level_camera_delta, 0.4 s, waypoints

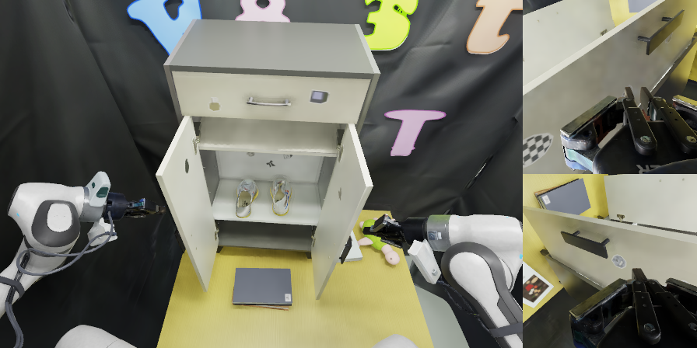R 316 712 455, -67 61 42, -60 -78 17, 1. L -311 699 519, 69 62 37, -71 65 25, 17. Camera 1354, 0 72 70, 100 0 0

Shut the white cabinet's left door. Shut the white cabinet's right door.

R475507529505494507501 L522499513501502491483
